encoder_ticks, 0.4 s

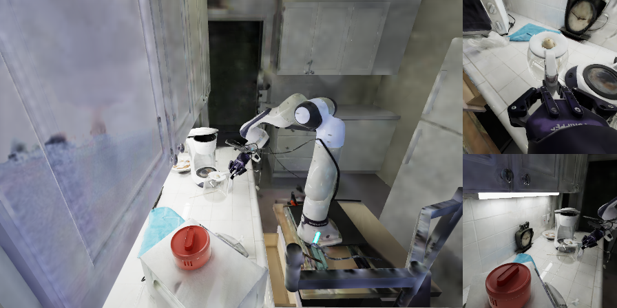R joints -36 1 -17 -137 60 117 49, 417 -269 297, 60 48 -64, 63 -78 0, 29. Camera 454 827 999, -3 -89 -45, -100 4 0
1639,2054,1852,486,2736,3383,2604,29

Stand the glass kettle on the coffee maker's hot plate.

1646,2038,1851,470,2725,3387,2614,0
